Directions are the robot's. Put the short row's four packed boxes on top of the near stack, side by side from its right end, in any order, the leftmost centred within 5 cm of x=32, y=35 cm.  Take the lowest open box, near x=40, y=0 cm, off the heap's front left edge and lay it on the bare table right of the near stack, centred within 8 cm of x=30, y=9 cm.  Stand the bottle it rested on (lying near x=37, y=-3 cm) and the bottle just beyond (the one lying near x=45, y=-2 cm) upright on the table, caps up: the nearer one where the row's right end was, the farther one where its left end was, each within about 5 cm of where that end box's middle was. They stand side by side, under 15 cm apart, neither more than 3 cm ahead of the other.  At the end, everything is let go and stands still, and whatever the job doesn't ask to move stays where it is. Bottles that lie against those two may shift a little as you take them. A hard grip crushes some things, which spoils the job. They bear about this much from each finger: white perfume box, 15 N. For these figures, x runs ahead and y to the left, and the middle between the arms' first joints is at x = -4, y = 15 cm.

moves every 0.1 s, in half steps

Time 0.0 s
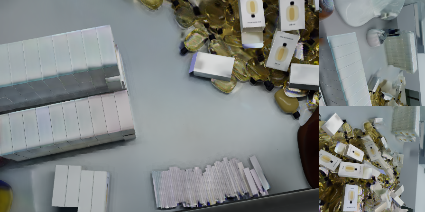C576 R582658314466559573591501541107e591652204 L417657289505558581600501493107e438648176

R479514507497492495500 L521516483495514505500
R460530512492482489500 L540532465490530511500
R468524509493486491500 L529530470491522507500
R470522512493486491493 L529532468491522507500
R459532514492482489493 L542536462490530511500
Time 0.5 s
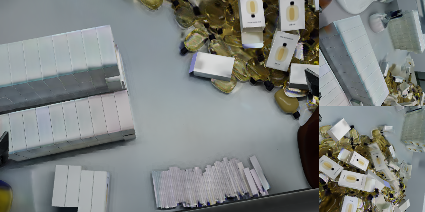C576 R574664317463566565586498552103e597651209 L425662283517563576596508472107e434642166

R470520512495486491494 L529530468491520507500
R470522512493486491494 L531532468489522506500
R461530514492482489500 L540536461488530510500
R470520512495486491500 L529530470491522507500
R470520512495488491495 L531530468491522505500
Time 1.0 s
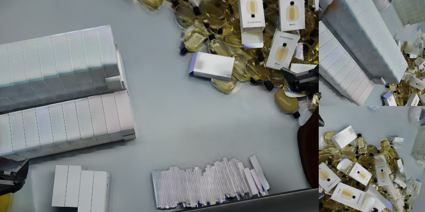C576 R566670319460573556578495563095e603649218 L433669275527570566587511452107e427633158

R459530516492482489500 L540534461491530509500
R470520514495486491500 L529528468491520507500
R472520514495486491500 L531530468489522506500e465464493
R459530514492482489500 L542536462488532510500
R470520512493488491500 L529528470493522507500
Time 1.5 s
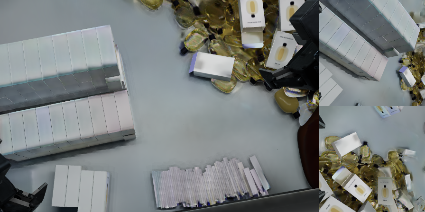C576 R557677322460579545568493573092e607647229 L441676267536577554573513433107e419624156

R470518514495486491492 L531528466491522507500
R459528516492482489492 L540536460488530510500
R470520512495486491495 L533526471491522505500
R470518514495486491495 L533528471491522505500
R461532514492482489500 L540536463490532511500
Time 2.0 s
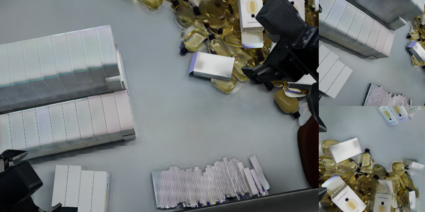C576 R548684324461585535557492582083e606645241 L450683260540583540555513418107e411618159

R474520512495486493500 L531526470493522507500
R476522515495486491500 L530530476491522505500
R468536513492482487500e479492547 L536542473491532509500
R461544514490478486495e472492550 L537552479488538512500
R464548513490478488495 L537556485488538512500
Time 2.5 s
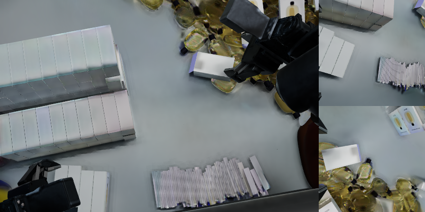C576 R540693327465591522542494591078e602643252 L458694253541589520530508405107e402617171

R476548513492480487500 L529554498490534511500
R482542510494482489500 L521550505493528509500
R487534506495486491500 L517540511495524507500
R493518505497494495500 L511520508497512504500
R493514503496494497500 L509516507498508502500
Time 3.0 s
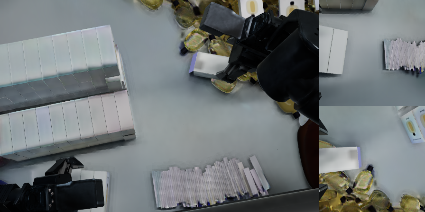C576 R537702328470595513531497595076e599641259 L463704253538592507510503401107e400623183

R493518503497492495500 L507522505497512504500
R494518501497494495500 L507522505497512504500
R491514503498494498500 L507516505498508502500
R493512503498494498500 L505512507498506502500
R496510501 L505510505500506502500
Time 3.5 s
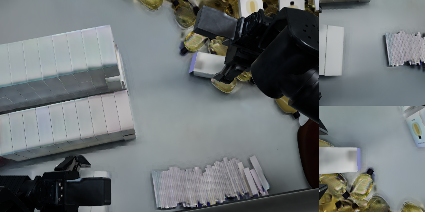C576 R536706328472596509525498597076e597640261 L464709254535593502502501400107e402627187

R496508501498498498500 L505510505500506502500
R496508501 L504510501
R496506501498496498500 L503508505500504500500
R498506502 L504508503498506502500
R497504504 L502504502
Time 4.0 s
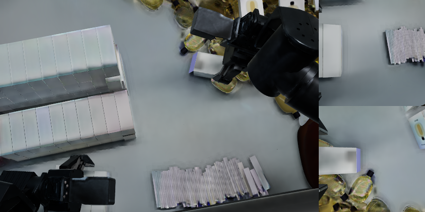C576 R535708328474596507523499597076e596640262 L465711254534594499497500400107e403629189

L502502502
L500500502
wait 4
R491522505498498500495 L506522503
R482544510496496501495 L512544504502498500500
R481550503496498501491 L508550501500498500495
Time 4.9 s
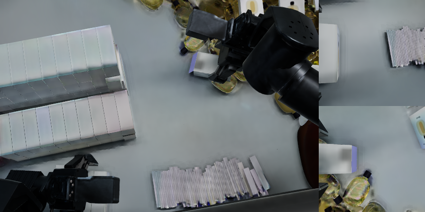C576 R533713330473596506522500598071e592641263 L466716255534594499498500400106e405632189

R486548502498500500491 L502546498498500500495
R490528499500500500491 L498526502500498500491
R496510497498502500491 L500508500500498500491
R498500498500500500491 L500502500500500500491
R500500498500500500491 L500502500500500500491
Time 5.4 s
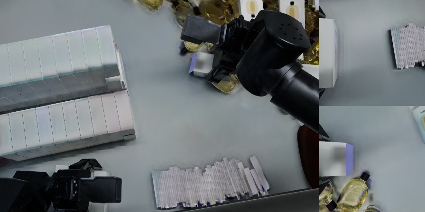C576 R531718330473596506522500598056e589642263 L466721255534594499498500400093e407634190

R500500500500500502491 L498502500500500500491
R502500498500500500491 L500500500500500500491
R504500499500502500491 L498500500500500500491
R502500498500500500495 L498500500500500500495
R500502500498500500495 L500500500500500500495
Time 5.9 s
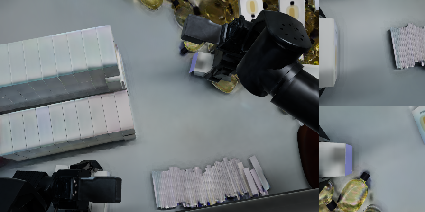C576 R531718330473596506522500598051e589642263 L466721255534594499498500400088e407634189

R500478500500500500495 L502476498500500500495
R498454498500500500506 L504452499500500500506
R492440497 L510424501
R489440494 L512408502
R485442490 L514400504
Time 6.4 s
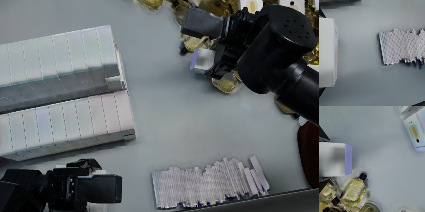C576 R530707328473596505522501597051e592640264 L468705254534594498498499400087e404630189

R485442490 L512400504
R491464495 L508440503
R496486501 L503478507
L500496502
hold
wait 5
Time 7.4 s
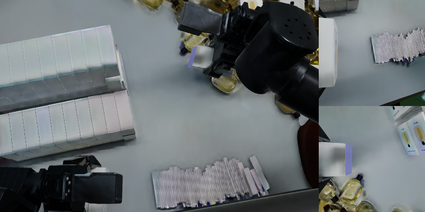C576 R529701327473596506522500598051e593639264 L469695255535594499498500400087e403629190

R483504475501504504500 L501482522500494500500
R467508451503508509500 L503464545500488500500
R462512440501508510500 L508460552502490498500
R463512438501508510500 L513480559502490498500
R462512440502508510500 L516496569502488500500
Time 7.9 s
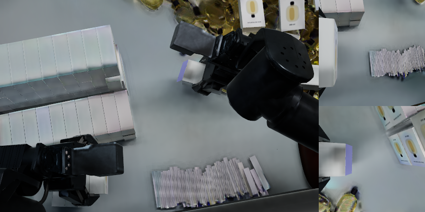C576 R522702317468594511529499596051e592645256 L470689266534594502507499400087e407634198

R461512438501508510500 L518502569502490500500
R465518438501510510500 L520502570502490498500
R464522440502510510500 L518504571500490498500
R467524438501510510500 L516504569500490500500
R476542456500510512500e473526421 L516502571502488500500
